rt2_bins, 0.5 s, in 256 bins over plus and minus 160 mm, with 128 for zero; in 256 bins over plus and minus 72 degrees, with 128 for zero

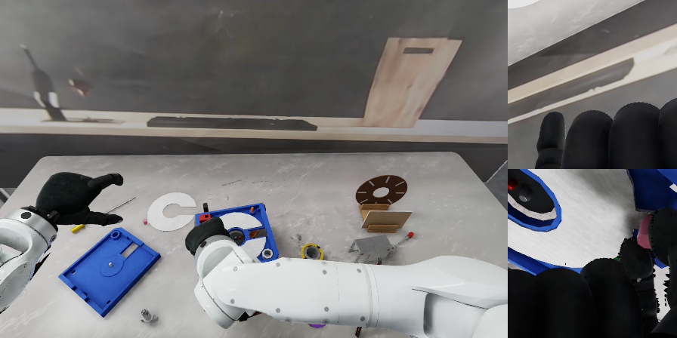R 399 102 113, -7 26 -96, -98 -21 2, 8, tips 9 -138 179, 15 -149 179, 2 -129 114, 45 -151 89, 21 -128 75. L 474 315 225, 38 -36 -85, 92 17 34, 68, tips -51 115 210, -45 192 198, -16 130 115, -2 131 104, 11 127 97. Camera 86 -10 711, 72 0 -70, 1 -100 1

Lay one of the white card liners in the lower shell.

0 129 127 129 128 128 128 205 127 129 129 128 127 129 128 128 128 128 128 128 128 128 128 128 128 128 128 128 128 70 128 128 128 128 128 128 128 128 128 128 128 128 128 128 128
